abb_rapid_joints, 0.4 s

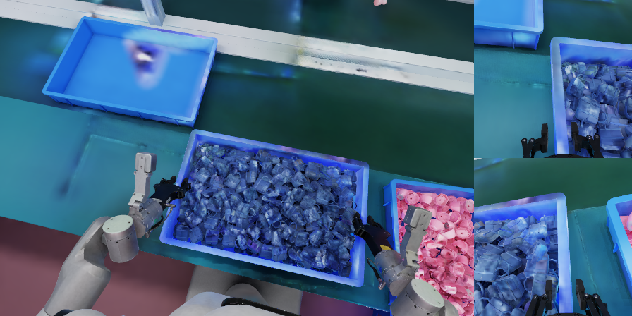R joints -39 10 12 -130 25 45 4, 324 -266 79, 74 14 -66, 0 -98 -21, 31. L joints 45 33 -10 -132 -54 34 17, 326 266 74, 73 -14 -66, 0 -98 21, 32. Camera 139 53 860, 35 7 -93, 20 -98 0
T_ROB_R: MoveAbsJ [-39.4,9.8,11.8,-130.1,25.3,45.3,4.5], vmax, fine, tool0;
T_ROB_R: g_MoveTo 31.5;
T_ROB_L: MoveAbsJ [45.1,32.9,-10.3,-131.9,-54.1,34.3,17.3], vmax, fine, tool0;
T_ROB_L: g_MoveTo 31.7;

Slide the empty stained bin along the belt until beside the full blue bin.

T_ROB_R: MoveAbsJ [-33.4,10.4,13.4,-131.3,27.1,51.9,3.4], vmax, fine, tool0;
T_ROB_R: g_MoveTo 32.3;
T_ROB_L: MoveAbsJ [39.6,33.6,-12.6,-132.9,-58.8,40.2,19.9], vmax, fine, tool0;
T_ROB_L: g_MoveTo 31.8;
